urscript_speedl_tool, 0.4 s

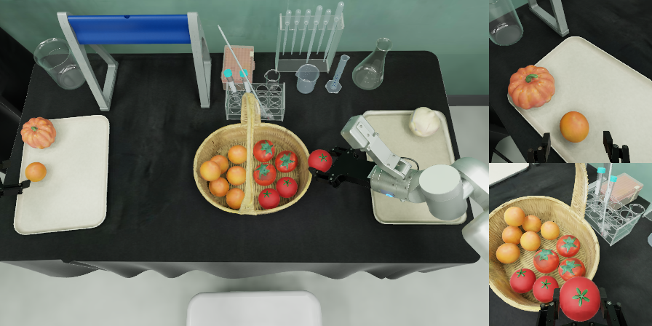R 155 722 275, -63 62 46, 59 0 81, 49. L -556 782 271, 46 71 53, 76 -1 -65, 70. Camera 857, -2 93 35, 100 2 0

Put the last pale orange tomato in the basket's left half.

speedl(in_tool([0.006, -0.009, 0.015, 0.02, -0.08, -0.07]), a=5) # right
rq_move(227) # right
speedl(in_tool([-0.007, -0.001, 0.027, 0.00, 0.00, 0.00]), a=5) # left
rq_move(0) # left
